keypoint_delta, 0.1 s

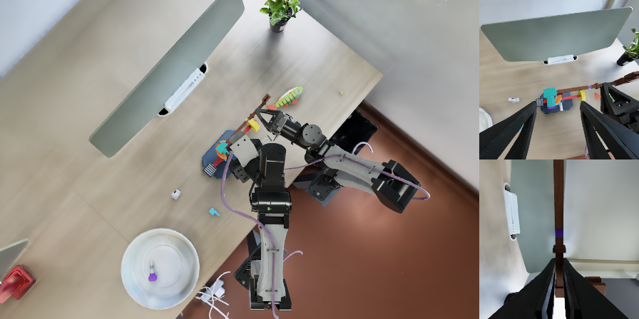R 60 918 246, -86 -5 51, -1 -100 -10, 10. L -7 817 112, -48 65 59, 78 0 63, 60. Camera 1176, 0 100 10, 100 0 0

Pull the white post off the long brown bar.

R493497494498497497497506498 L500500500504500503497500498
